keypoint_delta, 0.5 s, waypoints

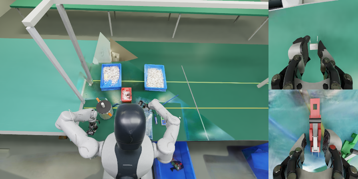R 152 1390 625, -39 90 18, 43 1 90, 37. L -406 1359 345, -4 90 -44, -99 1 12, 15. Camera 1408, 2 84 55, 100 -2 0

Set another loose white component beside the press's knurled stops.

R500500500498500496502500504 L608405537618489494585474505
